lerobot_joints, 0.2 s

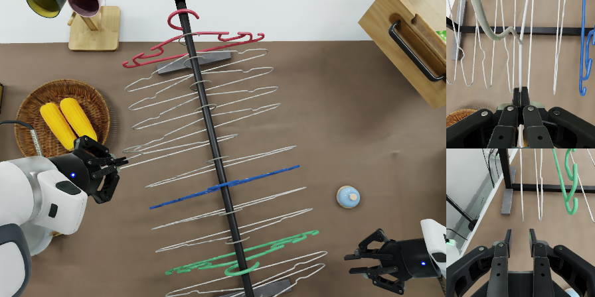R joints 46 -46 -58 -153 10 110 -105, 304 -294 175, -22 72 -66, 96 28 -2, 28. L joints -14 -15 -2 -124 -21 128 71, 537 215 293, 29 -35 -89, -93 -31 -19, 3. Camera 467 2 874, 16 0 -99, -2 -100 0
{"right_j1.pos": 46.2, "right_j2.pos": -46.5, "right_j3.pos": -58.1, "right_j4.pos": -153.4, "right_j5.pos": 10.3, "right_j6.pos": 110.1, "right_j7.pos": -105.0, "right_grip.pos": 32, "left_j1.pos": -14.1, "left_j2.pos": -14.7, "left_j3.pos": -1.6, "left_j4.pos": -123.7, "left_j5.pos": -20.6, "left_j6.pos": 128.1, "left_j7.pos": 71.3, "left_grip.pos": 3}

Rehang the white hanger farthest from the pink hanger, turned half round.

{"right_j1.pos": 48.8, "right_j2.pos": -46.4, "right_j3.pos": -59.0, "right_j4.pos": -157.2, "right_j5.pos": 12.1, "right_j6.pos": 115.2, "right_j7.pos": -106.7, "right_grip.pos": 32, "left_j1.pos": -16.7, "left_j2.pos": -5.8, "left_j3.pos": -5.4, "left_j4.pos": -118.2, "left_j5.pos": -21.3, "left_j6.pos": 131.7, "left_j7.pos": 65.8, "left_grip.pos": 0}
